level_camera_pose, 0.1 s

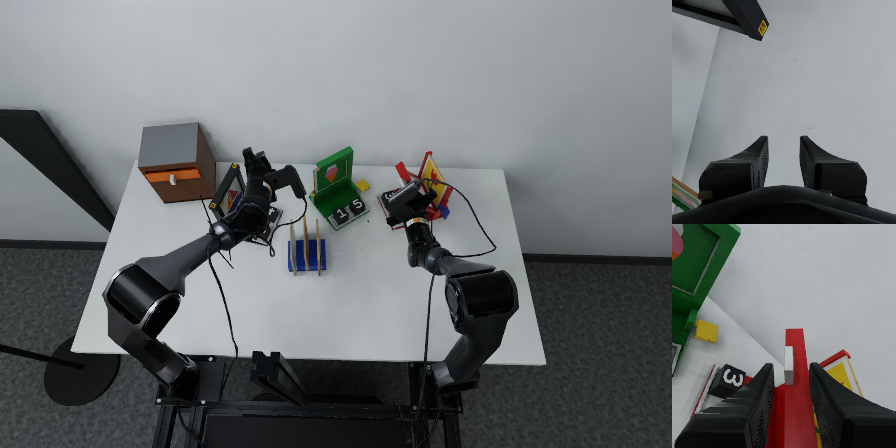R 193 842 553, -6 28 96, 70 -67 24, 28. L -170 754 576, -7 39 92, -32 -88 35, 26. Camera 1001, 1 88 47, 100 -1 0
R548711388494528596570433524028 L457688394493539592468412535026

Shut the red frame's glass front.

R548711392494528596570433524028
